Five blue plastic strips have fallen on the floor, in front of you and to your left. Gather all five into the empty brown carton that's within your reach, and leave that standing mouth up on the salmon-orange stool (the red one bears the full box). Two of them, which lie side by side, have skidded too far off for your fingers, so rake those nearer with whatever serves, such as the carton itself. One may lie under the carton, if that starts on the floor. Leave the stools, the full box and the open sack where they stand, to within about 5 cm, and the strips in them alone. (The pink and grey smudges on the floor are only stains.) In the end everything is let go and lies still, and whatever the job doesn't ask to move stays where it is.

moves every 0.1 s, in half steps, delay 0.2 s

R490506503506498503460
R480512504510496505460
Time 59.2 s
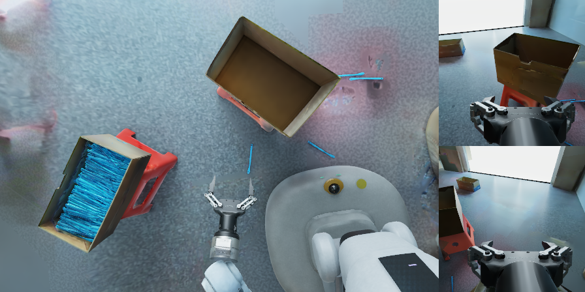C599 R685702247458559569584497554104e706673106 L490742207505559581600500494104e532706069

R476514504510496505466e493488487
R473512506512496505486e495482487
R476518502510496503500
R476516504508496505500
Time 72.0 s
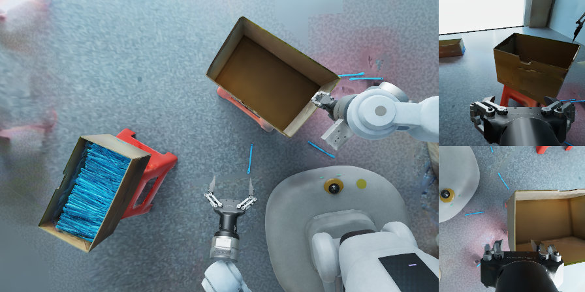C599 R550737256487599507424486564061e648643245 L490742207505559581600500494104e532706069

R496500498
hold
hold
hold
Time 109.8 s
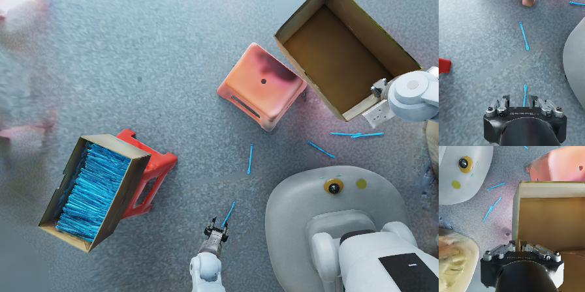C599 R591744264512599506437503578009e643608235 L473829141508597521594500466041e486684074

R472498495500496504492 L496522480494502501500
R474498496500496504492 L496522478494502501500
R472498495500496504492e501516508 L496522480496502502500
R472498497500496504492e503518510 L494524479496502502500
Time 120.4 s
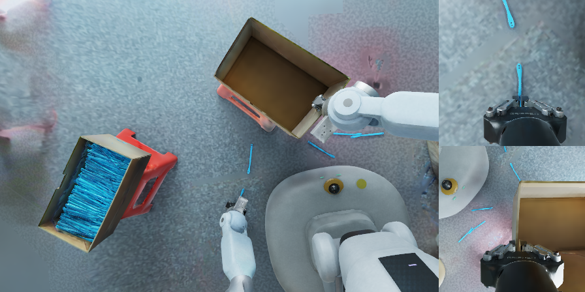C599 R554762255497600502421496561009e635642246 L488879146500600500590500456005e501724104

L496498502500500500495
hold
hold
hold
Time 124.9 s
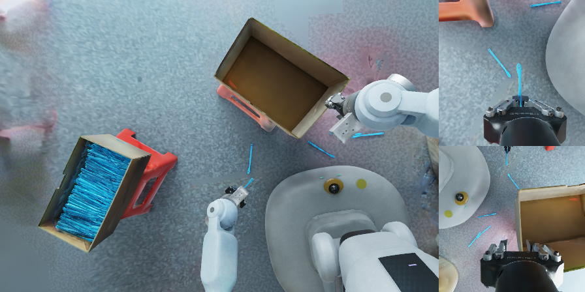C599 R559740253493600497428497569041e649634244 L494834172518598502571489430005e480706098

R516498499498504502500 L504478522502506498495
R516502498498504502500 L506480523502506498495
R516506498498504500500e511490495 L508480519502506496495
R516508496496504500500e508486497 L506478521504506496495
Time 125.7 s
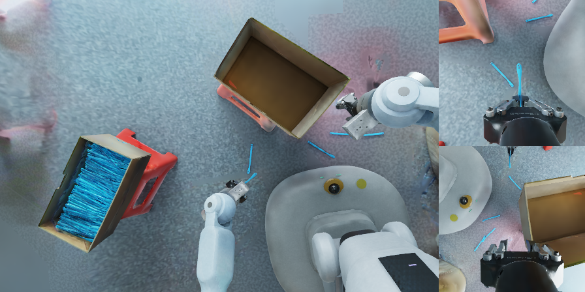C599 R567741252491599493433499574041e656632242 L496824181522598504564489424005e477704100

R518510496498504502500e511488495 L506478521502506496495
R512508497e498482496 L502486516
R512504501500502498500 L503486512502504500495
R512506497498502500500 L505480514502504498495
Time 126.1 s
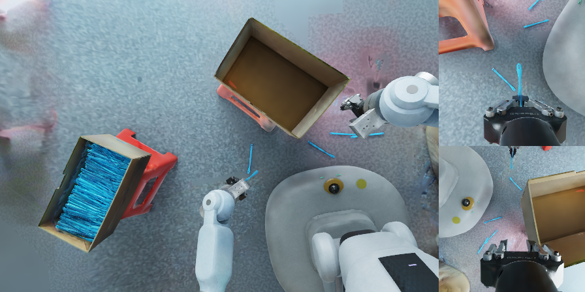C599 R570743251490599492436500576041e658631242 L497821184524597505560489421005e476704101

R516510498498504500500 L504476520504506498495
R516512498498504500500e506494497 L504476520504506498495e502504502
R516512496496504500500e502490496 L504476520e504506502
R516510499 L506476521502504498495
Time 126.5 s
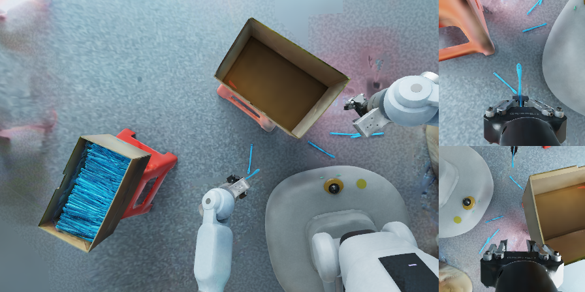C599 R572744250490599491438501578041e659630241 L497817187525597505558490419005e475703102

R516510499498502500500 L504476520504506498495
R516510498 L502476520504506498495
R516512496498504500500e504494496 L504476516502506498495
R514514495e500490498 L502474518
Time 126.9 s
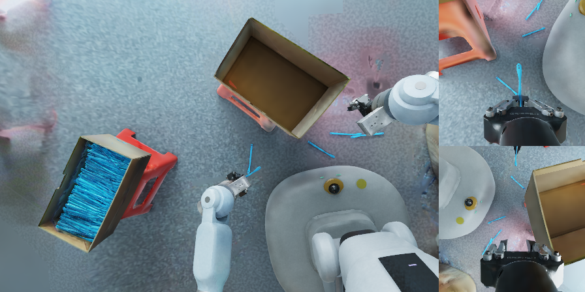C599 R575746250490599489439503579041e661629241 L498812190526596506555490417005e475703103

R516512499498502498500 L504474518504504498495
R514512495 L504474518504506498495e502504500
R514512497498502500500 L502474516502506498495e504506502
R514514495498504500500 L506474521504504498495
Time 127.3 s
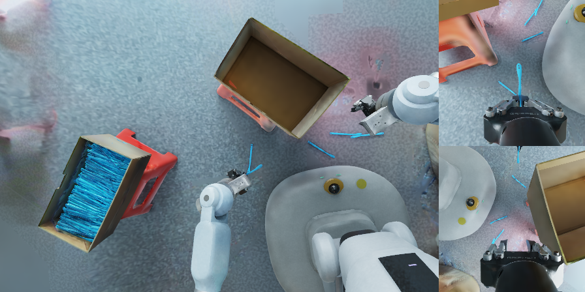C599 R579749249490599487442504581041e662628240 L499807194528596507551491414005e473702104

R514514495e500492498 L504474520
R514514495498502500500e496488498 L502476516504504500495
R514512497498502500500 L502474516504506500495
R512514497 L503474514
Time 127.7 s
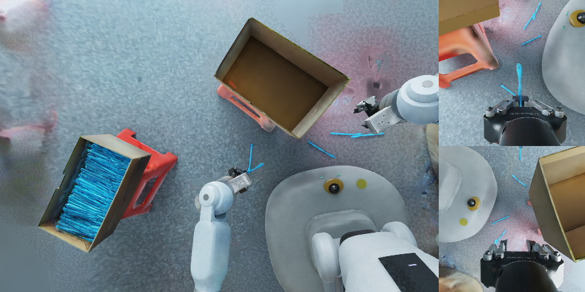C599 R581751248489598486444506583041e663628240 L500802197528596508549493413005e473703105

R512514497498502500500 L504474516504504498495
R514516495498502498500e496498500 L502474516
R513516495498502498500e494494499 L503474514502504500495
R512514497500502498500 L502474516504504500495
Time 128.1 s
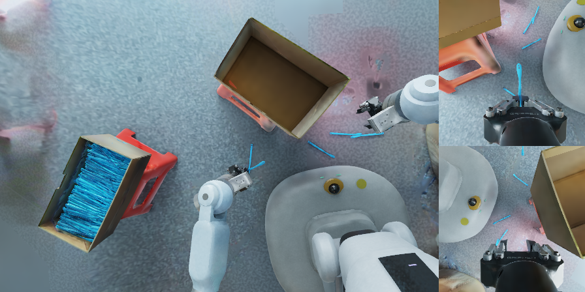C599 R584754247489598485446507584041e663628239 L501797200529595509546494411005e471701106

R512512499500502500500 L504474516504504500495
R514514495498502500500 L505474514502504500495
R508512497 L503482510
R506512497498502500500e492494501 L501482510502504500495
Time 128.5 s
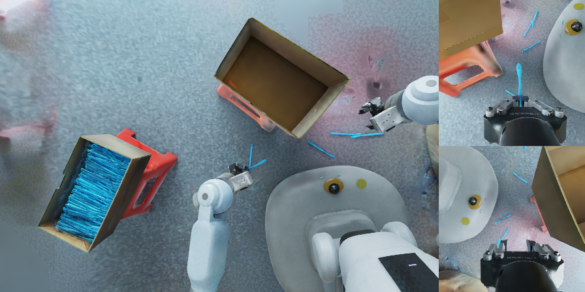C599 R586756247489598485448508585041e663627239 L501792202529595510544496410005e470700107

R508514497e490492501 L503478510502504500495
R514514499 L502474516504504500495
R510514497500502498500 L504474516504504500495
R510516497 L502472516e483482508
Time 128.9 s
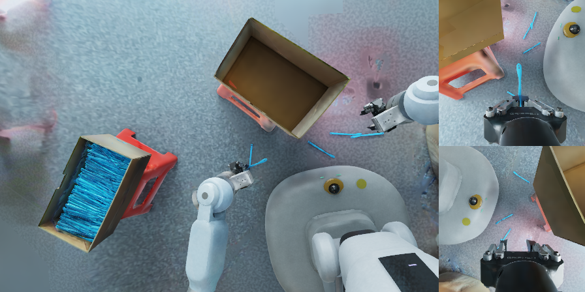C599 R588759246489598484449509586041e663627239 L502787205530595511541497409005e468699109

R513516495498502500500 L505472514504504500495e481478510
R513516495 L503474514504504500495
R511518495498502500500e494500501 L505476513504504500495
R507512495e488496503 L501484510
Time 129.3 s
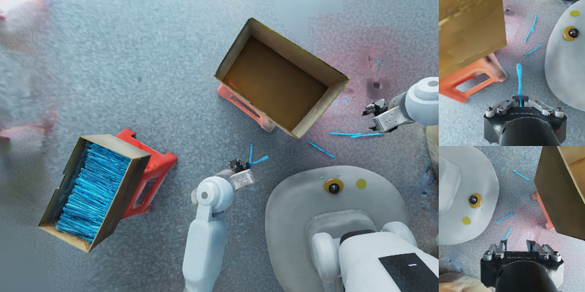C599 R590762245489598483451509587041e663628240 L502782208530595512539499408005e466696111

R508510501500500498500 L503482510
R508512501 L505478513502504500495e485482511
R508518497500502498500 L505474514504506500495e483478512
R511518495 L503476514
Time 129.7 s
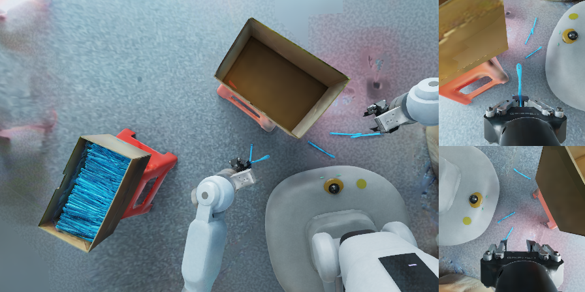C599 R592765245489598483453510588041e662628240 L503777210530594513537501407005e465695112

R511518495498502500500 L507474515504504500495
R511518495498502500500 L505474514
R510518497498502498500e494504503 L505474514504504502495
R510516497e490500503 L502474516e485476513
